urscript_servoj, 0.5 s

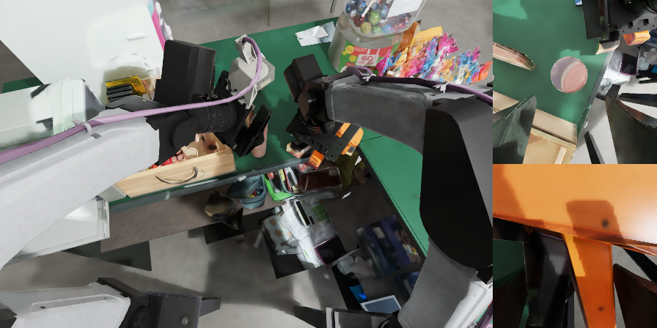R joints 24 117 78 -37 25 57, 394 -107 18, 37 -30 -88, -60 -80 2, 82. L joints -18 86 53 -8 24 18, 357 50 131, 53 -60 -60, -74 -67 2, 72. Camera 51 17 571, 45 6 -89, 8 -100 -3
servoj([0.4142, 2.0460, 1.3700, -0.6469, 0.4366, 0.9940]) # right
rq_move(13) # right
servoj([-0.3220, 1.5054, 0.9321, -0.1423, 0.4165, 0.3125]) # left
rq_move(44) # left

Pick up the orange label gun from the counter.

servoj([0.3903, 2.0041, 1.3293, -0.5949, 0.4220, 0.8883]) # right
rq_move(16) # right
servoj([-0.3548, 1.5982, 0.9577, -0.0485, 0.3857, 0.2760]) # left
rq_move(45) # left
